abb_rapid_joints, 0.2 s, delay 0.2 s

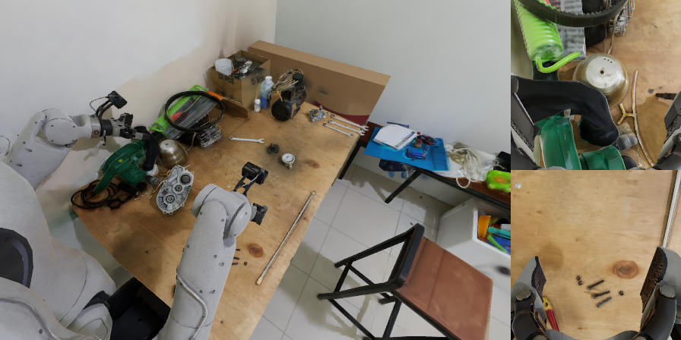R joints -76 -57 90 -119 -56 12 87, 434 -299 181, 52 10 -85, 9 -99 -7, 96. L joints 89 -85 -93 -126 77 -7 -63, 460 234 222, 81 -15 -56, -17 -99 1, 121. Camera 190 -482 770, 50 34 -79, 56 -83 0
T_ROB_R: MoveAbsJ [-76.3,-57.3,90.4,-118.9,-56.1,12.5,87.2], vmax, fine, tool0;
T_ROB_R: g_MoveTo 95.9;
T_ROB_L: MoveAbsJ [88.8,-84.7,-92.8,-126.4,77.4,-7.1,-62.8], vmax, fine, tool0;
T_ROB_L: g_MoveTo 120.6;

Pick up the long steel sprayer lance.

T_ROB_R: MoveAbsJ [-60.2,-33.2,71.5,-107.0,-34.3,22.5,87.8], vmax, fine, tool0;
T_ROB_R: g_MoveTo 75.3;
